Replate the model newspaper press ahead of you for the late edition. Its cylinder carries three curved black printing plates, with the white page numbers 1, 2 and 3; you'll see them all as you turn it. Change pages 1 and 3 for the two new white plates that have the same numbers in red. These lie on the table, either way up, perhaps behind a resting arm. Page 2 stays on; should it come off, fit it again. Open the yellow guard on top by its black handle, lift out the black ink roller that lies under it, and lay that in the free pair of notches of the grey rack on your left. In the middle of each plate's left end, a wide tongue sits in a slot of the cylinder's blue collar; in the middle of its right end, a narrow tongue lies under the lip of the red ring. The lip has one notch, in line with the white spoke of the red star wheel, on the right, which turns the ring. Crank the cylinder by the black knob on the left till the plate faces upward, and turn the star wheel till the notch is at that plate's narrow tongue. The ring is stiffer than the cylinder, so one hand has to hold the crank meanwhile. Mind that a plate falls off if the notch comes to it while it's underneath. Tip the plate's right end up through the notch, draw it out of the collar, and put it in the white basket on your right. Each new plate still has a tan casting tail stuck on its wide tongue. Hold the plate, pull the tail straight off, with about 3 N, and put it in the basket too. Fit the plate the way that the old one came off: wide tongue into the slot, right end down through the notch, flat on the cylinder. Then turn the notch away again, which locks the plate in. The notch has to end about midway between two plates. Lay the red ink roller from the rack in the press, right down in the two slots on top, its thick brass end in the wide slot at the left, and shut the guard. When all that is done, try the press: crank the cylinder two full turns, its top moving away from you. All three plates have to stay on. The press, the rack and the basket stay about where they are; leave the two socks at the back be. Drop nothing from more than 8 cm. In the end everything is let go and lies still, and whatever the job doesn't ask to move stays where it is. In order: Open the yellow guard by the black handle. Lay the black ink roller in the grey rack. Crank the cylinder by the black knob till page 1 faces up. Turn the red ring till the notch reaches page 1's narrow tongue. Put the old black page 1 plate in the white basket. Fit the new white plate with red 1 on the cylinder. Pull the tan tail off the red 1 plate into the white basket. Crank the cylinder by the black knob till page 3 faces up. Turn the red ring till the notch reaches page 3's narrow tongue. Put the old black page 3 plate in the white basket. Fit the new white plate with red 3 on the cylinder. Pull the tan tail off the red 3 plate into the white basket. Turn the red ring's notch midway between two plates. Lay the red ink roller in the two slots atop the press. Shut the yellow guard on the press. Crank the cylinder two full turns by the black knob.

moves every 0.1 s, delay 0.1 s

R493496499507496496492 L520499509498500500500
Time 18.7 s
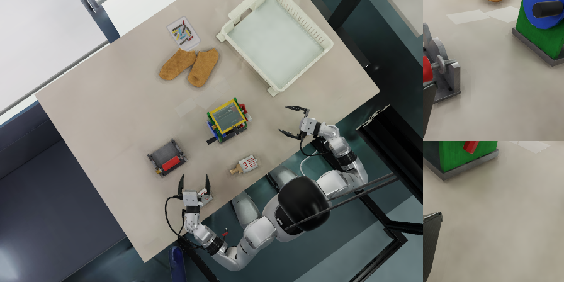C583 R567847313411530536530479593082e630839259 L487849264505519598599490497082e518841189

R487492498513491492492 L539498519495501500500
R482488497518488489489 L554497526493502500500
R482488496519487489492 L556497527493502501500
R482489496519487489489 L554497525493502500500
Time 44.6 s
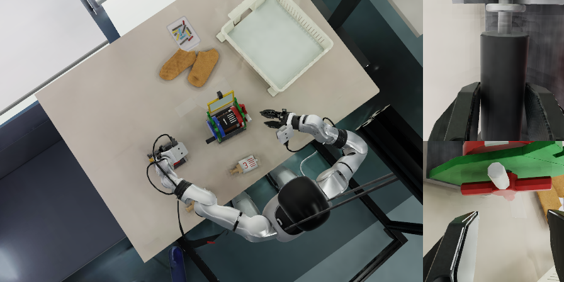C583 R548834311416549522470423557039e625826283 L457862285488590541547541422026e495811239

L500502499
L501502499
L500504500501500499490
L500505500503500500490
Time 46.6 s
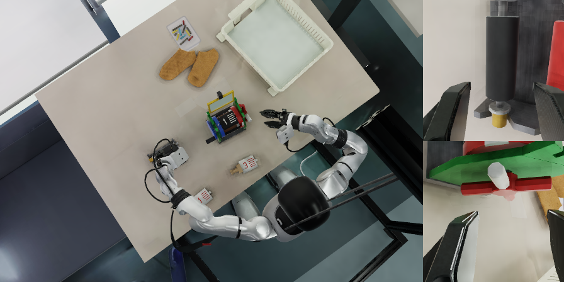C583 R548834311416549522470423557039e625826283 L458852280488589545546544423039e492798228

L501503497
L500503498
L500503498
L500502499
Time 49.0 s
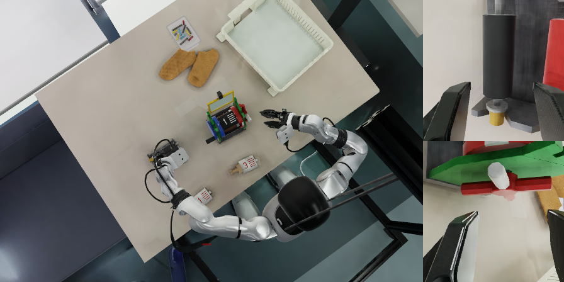C583 R548834311416549522470423557039e625826283 L458853280488589544546544423039e492797227

L514495506509502494500
L528487514519505489500
L540482521526507485500
L544480525528508485500
L545483521527508484500
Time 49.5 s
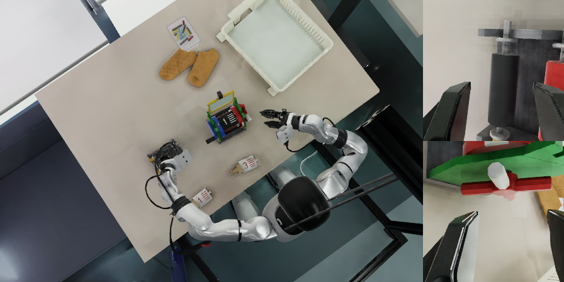C583 R548834311416549522470423557039e625826283 L466848284500579561548554431039e491797222

L545485518527509484500
L550489512525512496500
L554492508522514509500
L554500501517514515500
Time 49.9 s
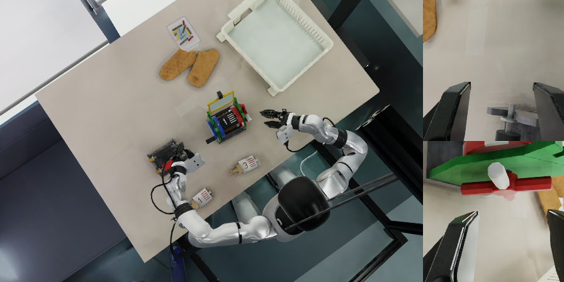C583 R548834311416549522470423557039e625826283 L481844289515556581547568444039e491798216

L549507497513513515500
L536507495509509511500
L526507495506507508500
L514505497503503503500
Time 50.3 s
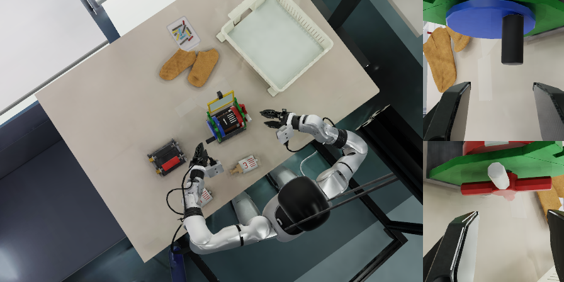C583 R548834311416549522470423557039e625826283 L496845288519545587526583451039e491797211

L507504498e500505496
L503503498e500505496
L502499500
L503497501
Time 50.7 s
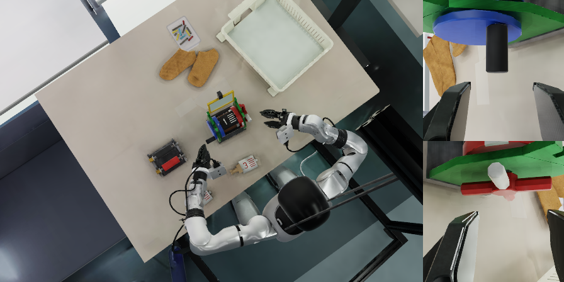C583 R548834311416549522470423557039e625826283 L497846287519545587523585452039e491798211

L503501500
L503501499
L502501499
L503501499
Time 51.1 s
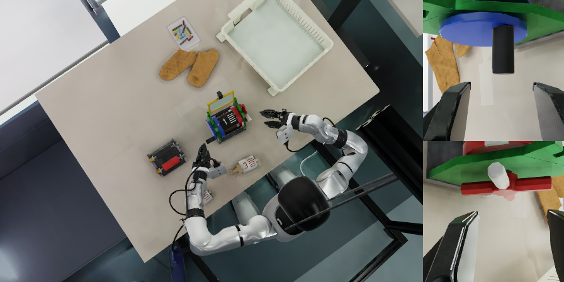C583 R548834311416549522470423557039e625826283 L497846287519544588523585452039e491798211

L502501499
L502501499
L503501499
L503502499
L503501499
L502501499
L503502499
L502501499
L503501499
L503501499
L503501499
L502501499
L502502499
L502501499
L503501499
L503501499
L505506508
L507511517
L508514523500499498492
L505513523500498498492
L503508515500498498475
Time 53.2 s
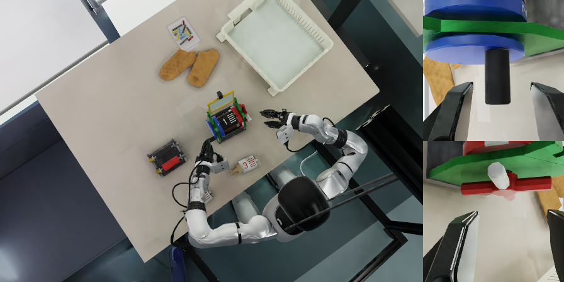C583 R548834311416549522470423557039e625826283 L501849293521545587521585451034e490800216

L500503506500498498478
L499501501500498498489
L500502499499498498494
L500502499499498498494
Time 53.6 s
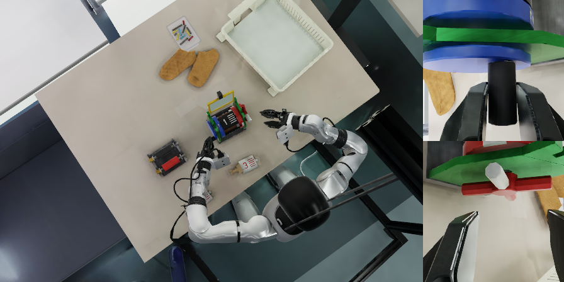C583 R548834311416549522470423557039e625826283 L501850296521544587522585452017e490801220

L500502499499498498494
R498504499506500503500 L500504500499499499504
R496509498511500506500 L500507500
R494512496516500509500 L499509501
